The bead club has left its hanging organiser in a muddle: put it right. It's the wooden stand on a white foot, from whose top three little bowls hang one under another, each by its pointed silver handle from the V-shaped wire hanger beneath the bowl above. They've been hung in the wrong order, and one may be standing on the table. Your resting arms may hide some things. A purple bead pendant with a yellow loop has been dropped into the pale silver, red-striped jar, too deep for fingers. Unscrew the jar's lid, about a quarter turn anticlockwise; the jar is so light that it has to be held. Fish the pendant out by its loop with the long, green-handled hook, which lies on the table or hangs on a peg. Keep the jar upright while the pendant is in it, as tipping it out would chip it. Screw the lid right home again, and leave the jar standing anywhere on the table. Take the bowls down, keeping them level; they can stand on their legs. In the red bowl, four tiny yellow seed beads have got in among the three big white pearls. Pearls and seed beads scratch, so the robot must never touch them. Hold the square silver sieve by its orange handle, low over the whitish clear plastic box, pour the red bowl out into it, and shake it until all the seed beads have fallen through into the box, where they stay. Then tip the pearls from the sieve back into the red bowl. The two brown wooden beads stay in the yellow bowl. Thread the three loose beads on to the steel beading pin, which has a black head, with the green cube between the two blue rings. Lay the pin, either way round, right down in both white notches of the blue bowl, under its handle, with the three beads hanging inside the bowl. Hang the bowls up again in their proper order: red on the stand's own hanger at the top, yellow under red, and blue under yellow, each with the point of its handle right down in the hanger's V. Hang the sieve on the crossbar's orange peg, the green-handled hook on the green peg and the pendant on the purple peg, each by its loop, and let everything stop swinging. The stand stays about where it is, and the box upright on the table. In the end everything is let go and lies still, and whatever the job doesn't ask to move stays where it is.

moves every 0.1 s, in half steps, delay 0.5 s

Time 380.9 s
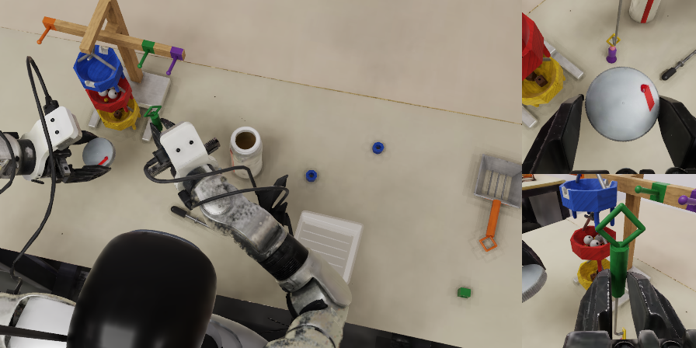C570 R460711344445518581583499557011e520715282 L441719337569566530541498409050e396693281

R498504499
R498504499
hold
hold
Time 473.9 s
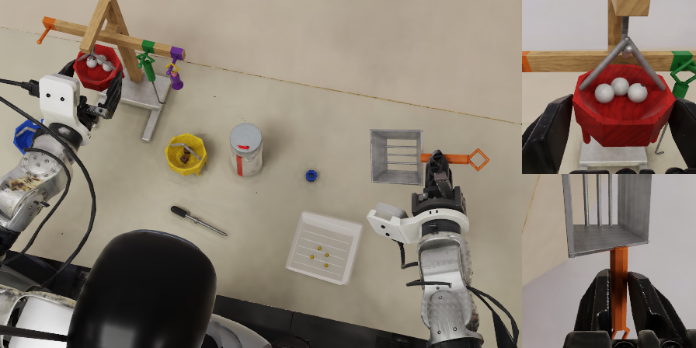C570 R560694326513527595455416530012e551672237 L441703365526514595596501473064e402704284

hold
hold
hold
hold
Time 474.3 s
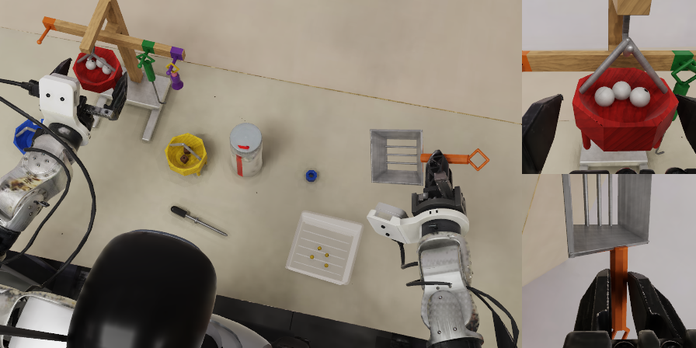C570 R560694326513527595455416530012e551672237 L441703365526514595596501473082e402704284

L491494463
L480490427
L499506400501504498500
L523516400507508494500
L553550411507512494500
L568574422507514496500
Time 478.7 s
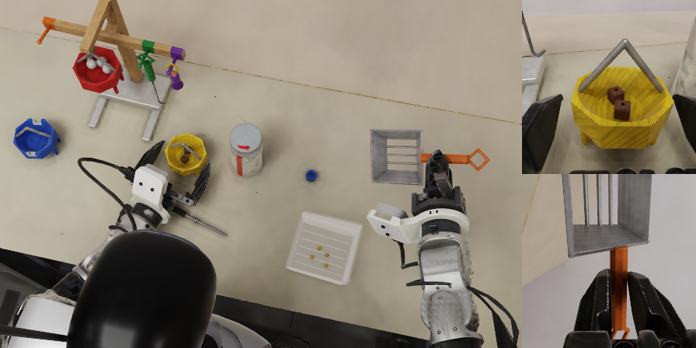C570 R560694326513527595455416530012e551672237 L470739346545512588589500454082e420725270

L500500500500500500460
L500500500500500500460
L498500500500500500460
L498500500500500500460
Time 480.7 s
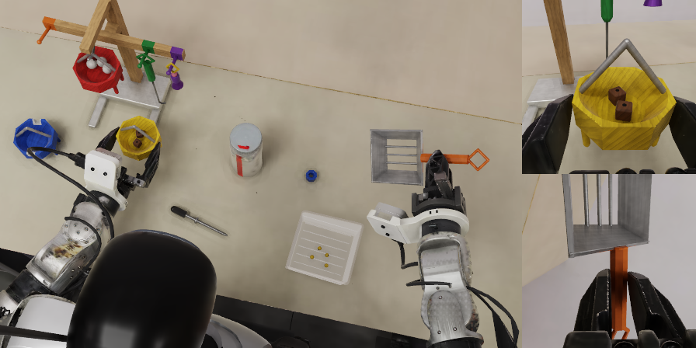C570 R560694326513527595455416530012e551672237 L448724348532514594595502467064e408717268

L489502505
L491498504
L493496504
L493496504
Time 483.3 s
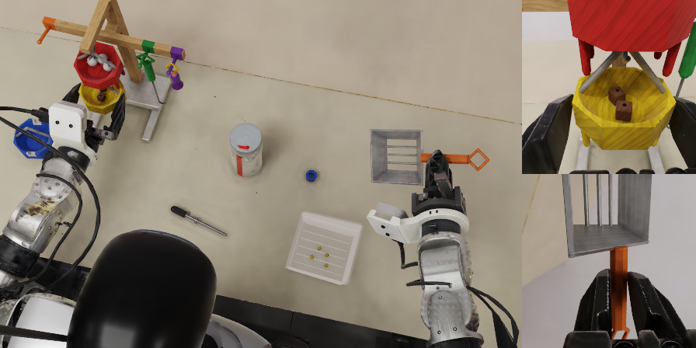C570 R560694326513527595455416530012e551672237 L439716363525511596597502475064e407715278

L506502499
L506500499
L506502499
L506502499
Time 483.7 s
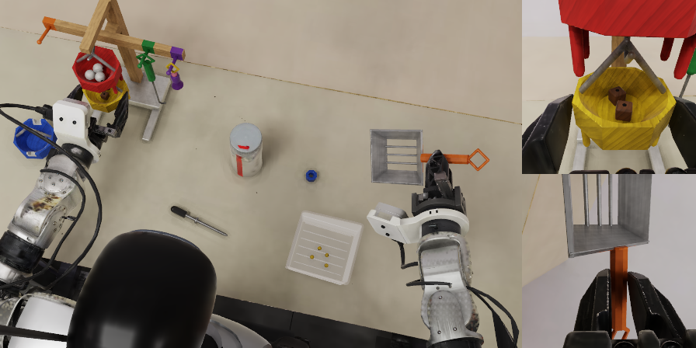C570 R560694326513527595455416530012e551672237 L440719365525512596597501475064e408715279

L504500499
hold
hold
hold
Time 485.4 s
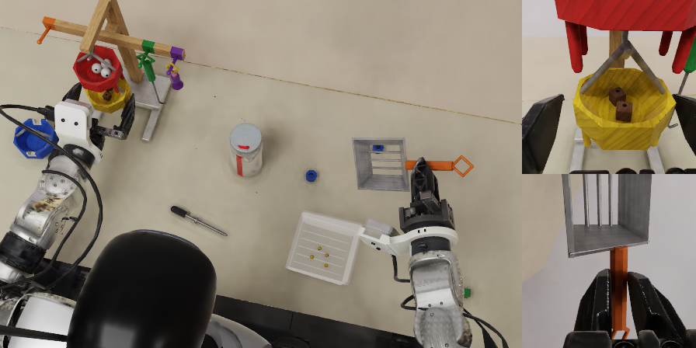C570 R548693321493504600447415499012e550676234 L440719365525512596597501474082e408716278

R338522450526406490490 L522444412480564478500
R338524448521404485490 L536442426475576471500
R349528445520402479490 L547444437472580470465
R359532445519402475490 L545452440468580471465
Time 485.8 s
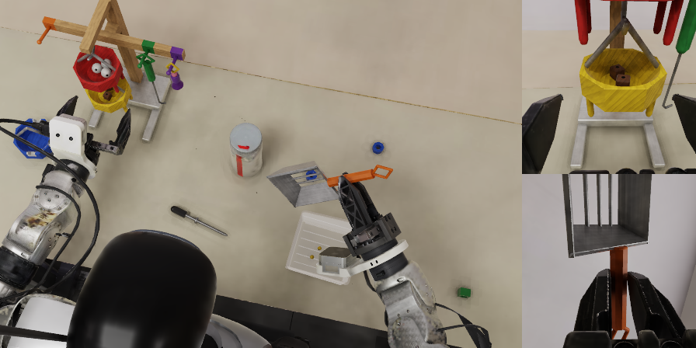C570 R517687314439468572458436436012e551685240 L438720352531517594595499469082e403710270

R381546448515404468490 L550458443467580473460
R394556453514406462490 L551458445465580475477
R439550469503440470490 L553458444465580475488
R475536483498472482490 L552464440462580478500
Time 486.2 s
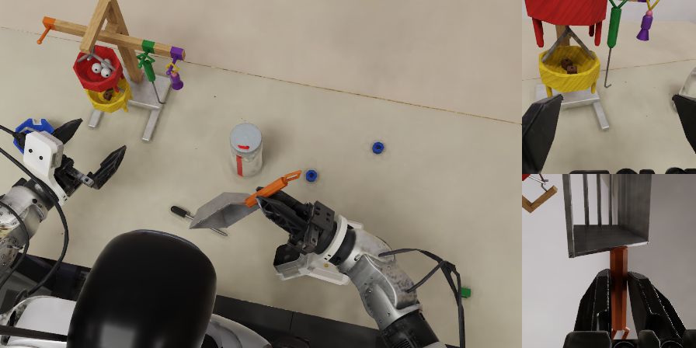C570 R492686308411463527494452412012e550696253 L444711340567521571574483435069e396700266

R500518492494494493490 L548462433460580479500
R499506494 L544464428457580484500
R497502495 L538462419456580486500
R497502495e505486503 L535460414458582489500
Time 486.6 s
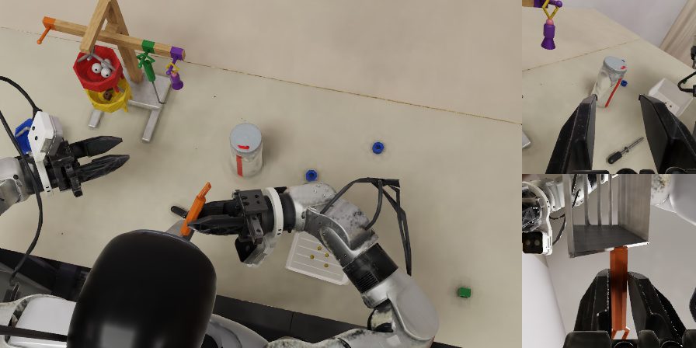C570 R473691301406480473533461414012e545700272 L455702330595517525529464411028e396692277

R497500495e505486503 L518480444468552497500
R499496496 L503496479482522500500
R500494498 L494506501490500502500
L497502507
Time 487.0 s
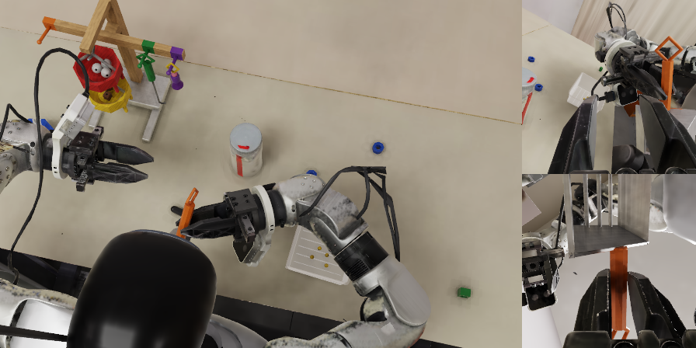C570 R474694300406482472533458416012e543700275 L467690315594502465471448420028e401690291

L497500507
L498498509
L497500507
L499498504
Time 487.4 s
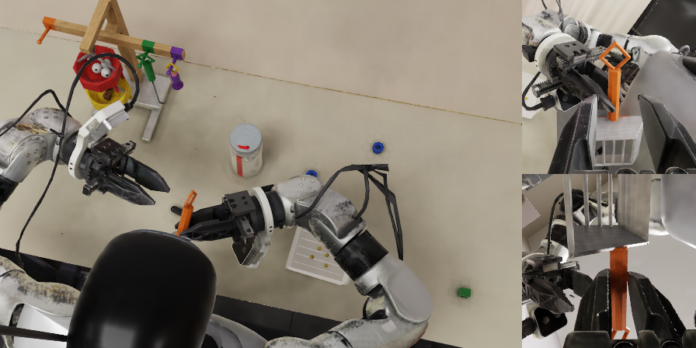C570 R473694300406482471534457416012e544699275 L468688309586497449457441431028e404691297

hold
hold
hold
hold
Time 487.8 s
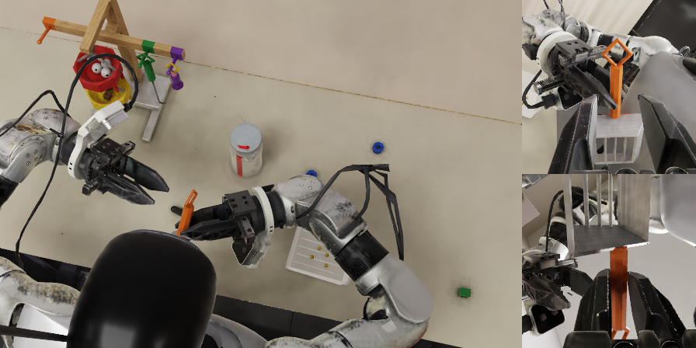C570 R473694300406481471534457416012e544699275 L468689310587497450458441431028e404691297

hold
L519502485
L538506470499498502500
L550502459
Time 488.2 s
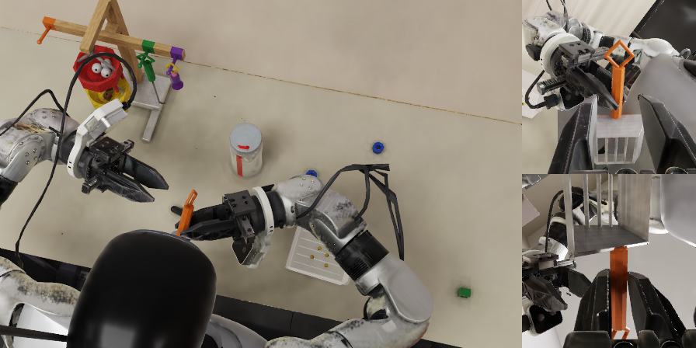C570 R473694300406482471534458416012e544698275 L468689311587496451458440431028e404691297

L552498459
L544496469
L535496473
L519498483
L510500489e507512504
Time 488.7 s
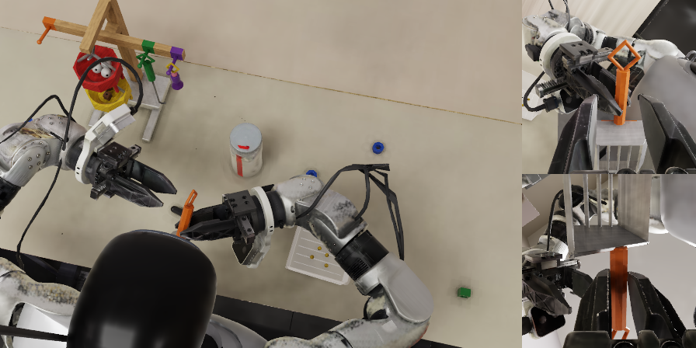C570 R473694300406482471534458416012e544698275 L473690308588497452461439431028e405693297

L503500493e507512503
L501502494
L500504498502502501472
L501504498502502501472
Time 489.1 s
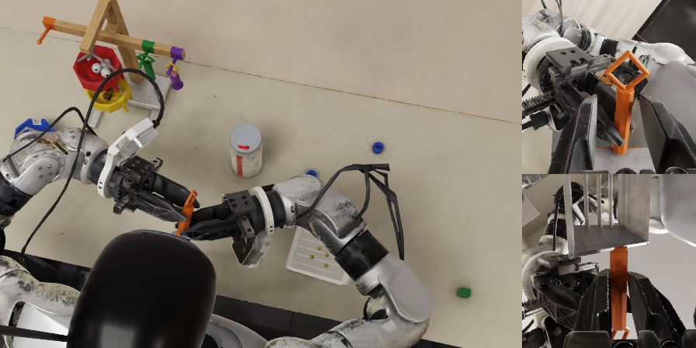C570 R473694300406482471534458416012e544698275 L479689304588497452460440431028e406695298

L501502498500502500486
L501502498500502500489
L501502498500502500489
L500502498500502500489
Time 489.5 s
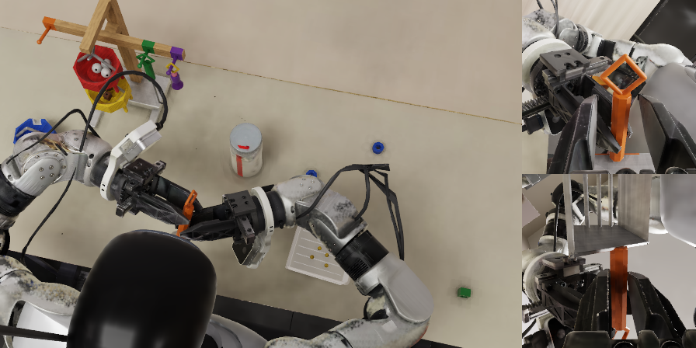C570 R473694300406482471534457416012e544698275 L480689303588497452460440431014e407696298

hold
hold
hold
hold
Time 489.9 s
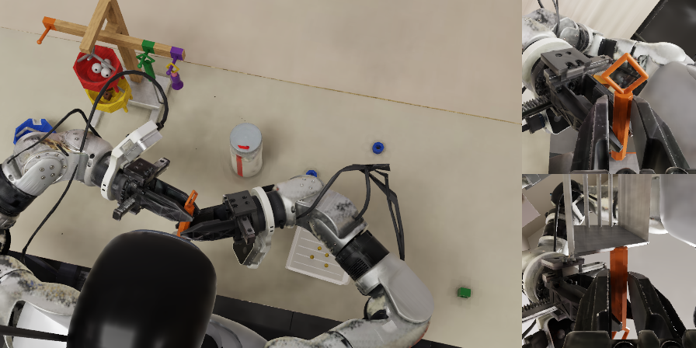C570 R474694300406482471534457416012e544698275 L480689303587497451459440431012e407696298

hold
hold
R498500500500500502519
R498500500502500501519
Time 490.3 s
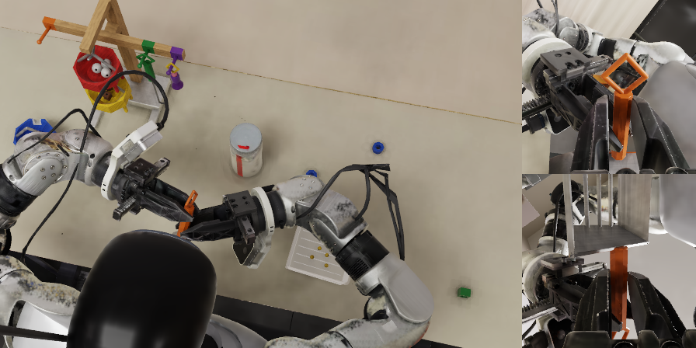C570 R474694300406482471534457416012e544698275 L480689303587497451459440431012e407696298

R500500500500500500515
hold
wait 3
R524506507
R548510513
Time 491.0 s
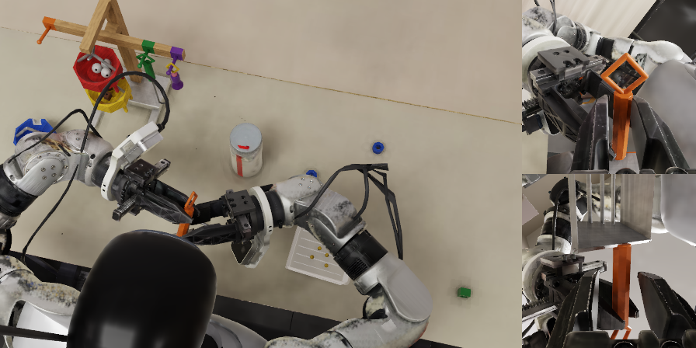C570 R473694300406481471534458416029e544699276 L480689303587497450459440432012e407696298

R574502528498510509500
R584492533496518519500
R593458546492536543500
R597428553489550564500
R606412557481560574500 L464500539514468497490
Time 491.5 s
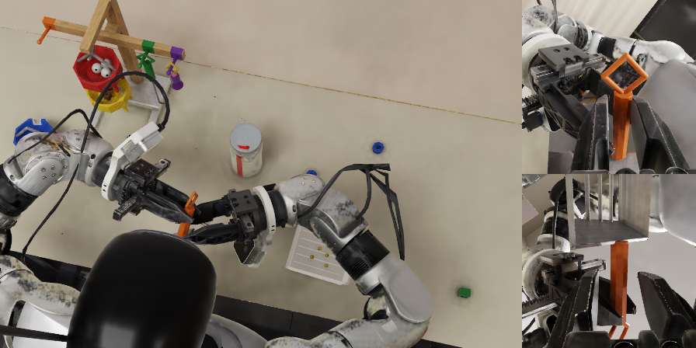C570 R477693301407480471535458416029e545698274 L480689303587497451459440431012e407696298

R611410560477564575500 L429500581530438495490e446490427
R616414557470562571500 L400494606542418494490e440486405
R618420556463562570500 L394476607550416492490
R621438551455558568500 L384476610549414499490
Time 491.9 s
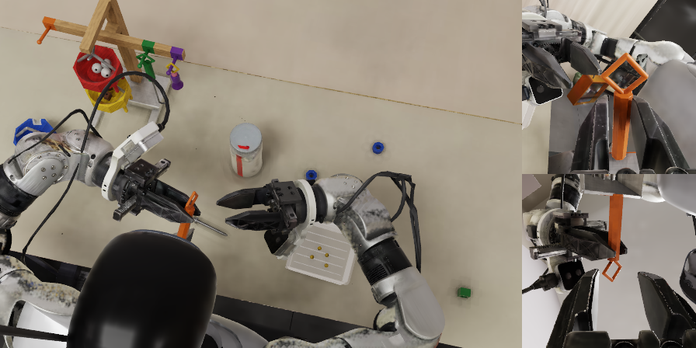C570 R492689308409460489528461412029e547699268 L480689303587497451459440432012e405696295

R623454549452556567500 L380474611548412501490
R621478543447552564500 L376482610542412504490
R620494539443550565500 L374490608537410508490
R617518536440546566500 L376504610532410513490
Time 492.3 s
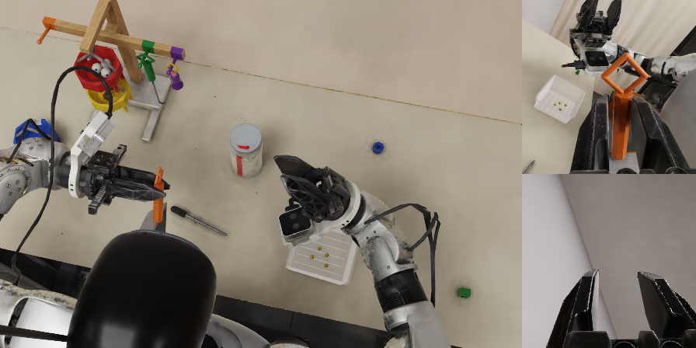C570 R511675318437428531510453412029e549701259 L465693317599501490492449414012e399696284

R613532533440544566500 L378514611528410516490
R603560529438540566500 L390530617527410518490
R596582524436536569500 L399542621525408519490
R568588519446526560500 L432548603519426518490
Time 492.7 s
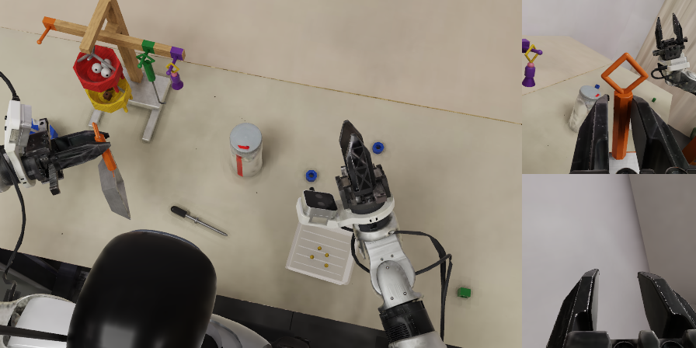C570 R533670326483428568506431428029e550701251 L444691335591500541538469413012e396699273

R544578512460518547500 L456548582512442518490
R527572508466514539500 L471542569508454517490
R524570507468512536500 L475540566508456517490
R521596511461514552500 L483528541505472513490
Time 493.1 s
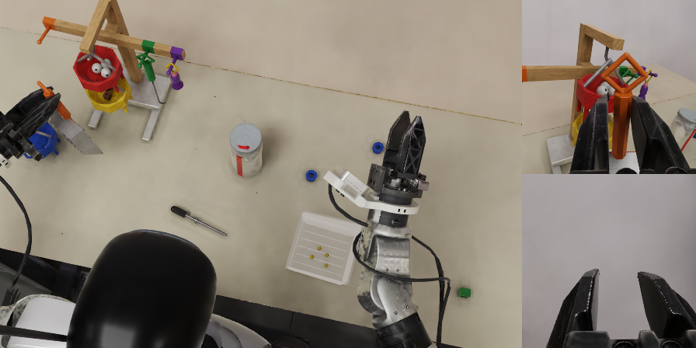C570 R552678332527460587523414454029e549702249 L425695355558495582580486442012e399705273

R518626514453516569500 L494516516502486510490
R508644517447516580500 L499504502501496506490
R499648515448512584500
R483640516455508587500 L504496499
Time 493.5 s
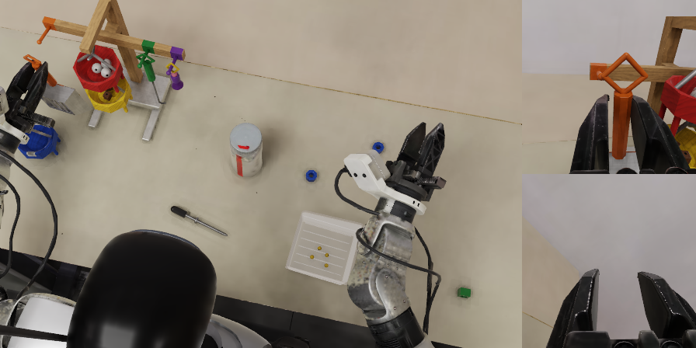C570 R558691334543490590544416469029e547705253 L419702369530493595595495470012e404711278

R472632521460506592500 L504496499
R458620524467502594500 L504496499
R451616526469500596500 L504496499
R467576516479500560500 L504498499
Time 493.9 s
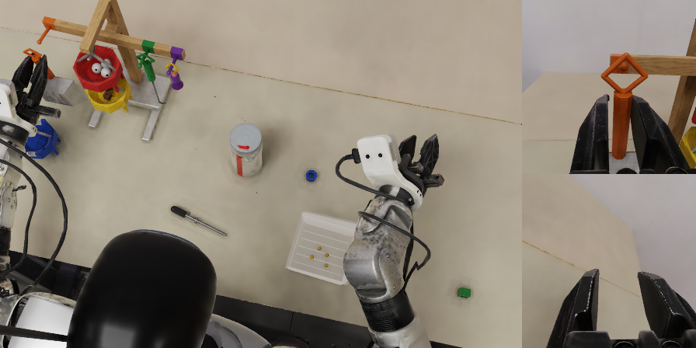C570 R559712338544535583577438485029e544708261 L418704371524494597597498476012e406713281

R483536508490500527500
R496508501
R495498503
R497496505
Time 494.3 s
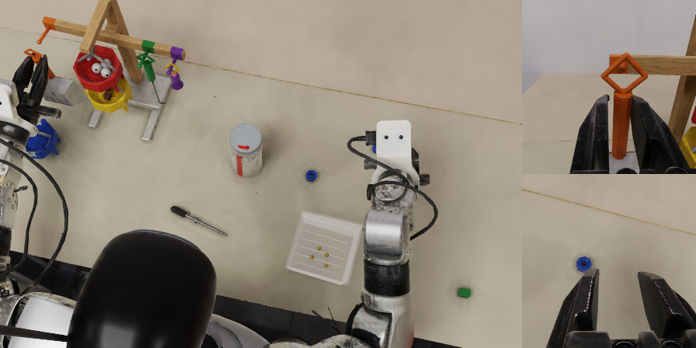C570 R553734342515569571599487492029e540710270 L418704371524493597597499476012e406713281

R497498505
R497498505
hold
hold
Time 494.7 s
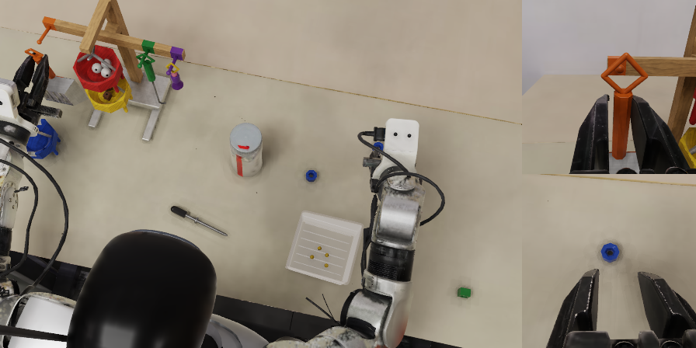C570 R551739343507574567600500490029e538709273 L418704371524493597597500476012e406713281

hold
hold
hold
L500500508500504500490
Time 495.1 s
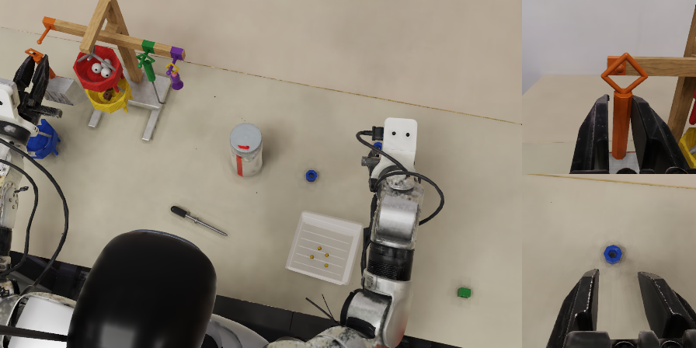C570 R551739343506573568600499492029e538709273 L418704371524493597597499476012e407713281

L502502516500506500490
L500504525
L500504525
L502504524
L503504522
L503504522
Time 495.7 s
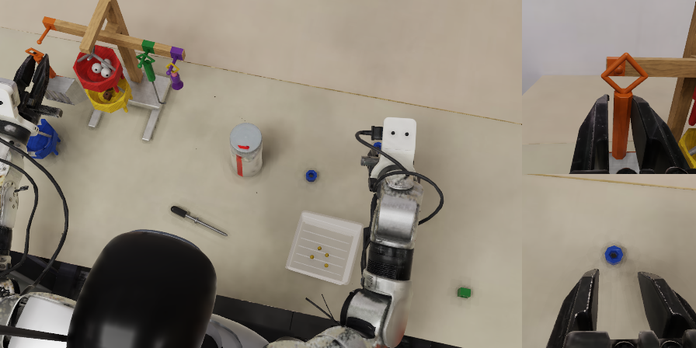C570 R550738343506573568600499492029e538709273 L419704372526492596597499474012e407713282

L504504524
L502504516
L500502508
L501506504
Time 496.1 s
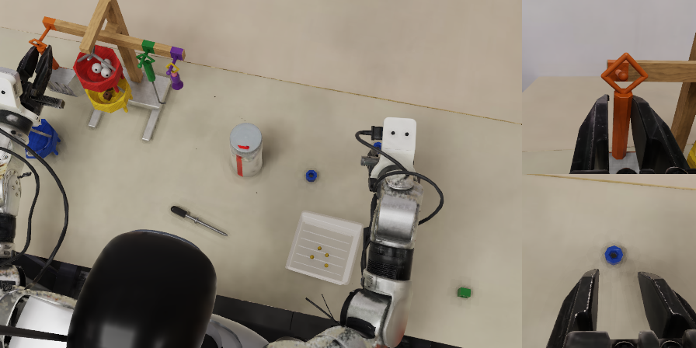C570 R550738343506573568600499492029e538709273 L419704376526492596596499473012e409712286

L501510506
L502512508
L502512510
L502508508
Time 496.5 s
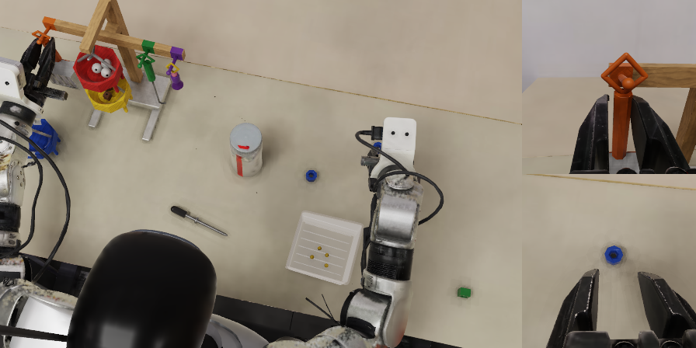C570 R550738343506573568600499492029e538709273 L420705378526493596596499474012e410712289

L501504506
hold
hold
hold
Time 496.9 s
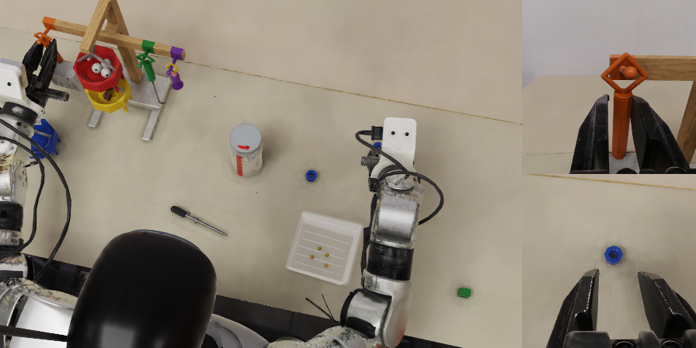C570 R551738343506573568600499492029e538709273 L420707379526493596596499474012e411712289

L500500502500500500519
L500500502500500500519
L500500500500500500516
hold
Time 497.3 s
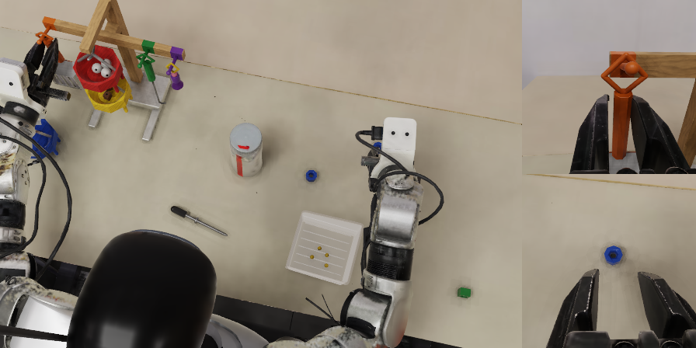C570 R551738343506573568600499492029e538709273 L420707380527493596596500473012e411713290

hold
hold
hold
hold
hold
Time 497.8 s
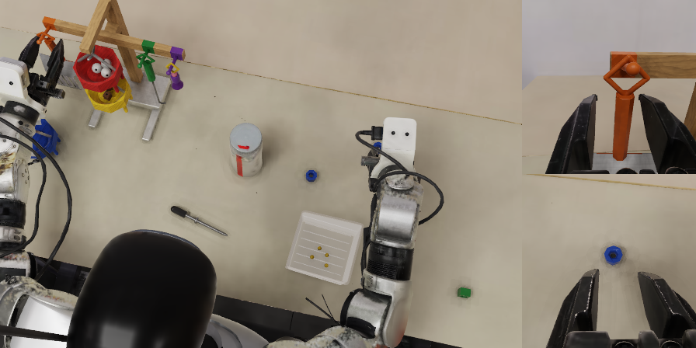C570 R551738343506573568600499492029e538709273 L420707380526493596596500473030e411713289

L494502475
L487504447
L491506420497514503500
L499500410497528505500
L522510402491554513500
L538522399487572515500
L545528403488584519500
L544538409486584520500
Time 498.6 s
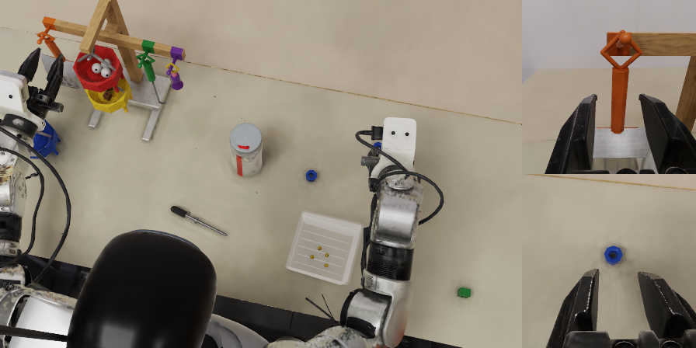C570 R551738343506573568600499492029e538709273 L419711372528496596596501472030e408713283

L544552416485582524500
L550560418486584528500
L556566425487584532500
L559572428487584534500
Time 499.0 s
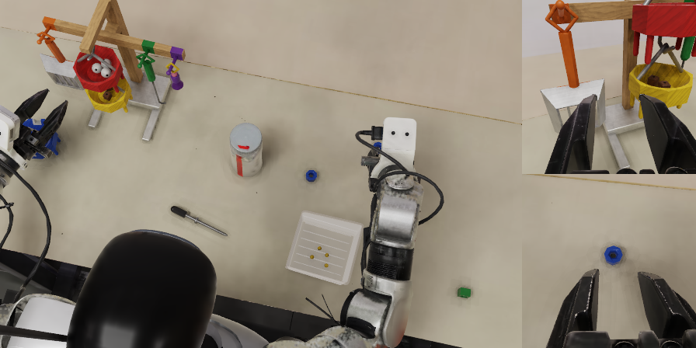C570 R551738343506573568600499492029e538709273 L425715354564508577577506436030e402709275

L567578435488582538500
L572582438489582540500
L583586443489582542500
L588586446490580544500
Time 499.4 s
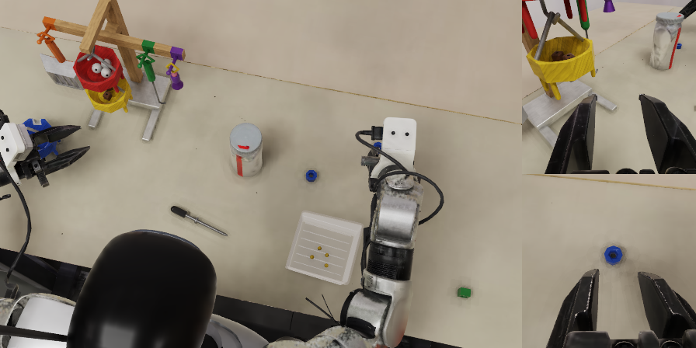C570 R551738343506573568600499492029e538709273 L438724339593524528526510404030e403707282

L552564461491550531500
L516540474490522519500
L494518491494502508500
L496506499
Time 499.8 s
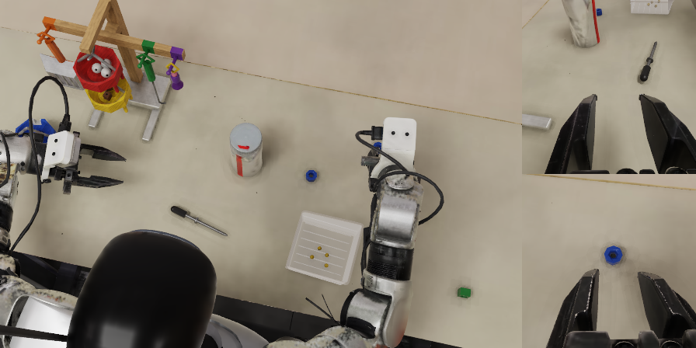C570 R551738343506573568600499492029e538709273 L453735331587545480474508404030e410707293

L497500503
L499500504
L499500504
hold
